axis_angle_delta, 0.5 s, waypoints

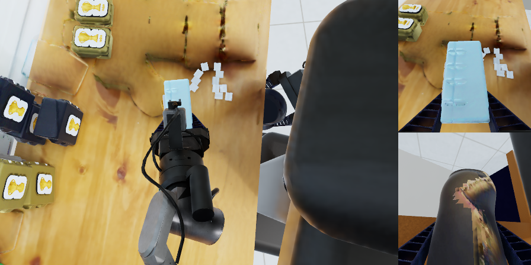R 67 -218 -92, 57 47 -67, -64 76 0, 91. L 280 -106 86, 26 -74 -62, -94 -33 0, 57. Camera 197 41 873, 4 -15 -99, -97 -24 0

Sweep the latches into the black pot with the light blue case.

right position: 0.0 0.0 0.0; gripper: 5.1
left position: 4.0 -0.4 0.2; rotation: -0.06 -0.06 1.00 4.8; gripper: 1.6
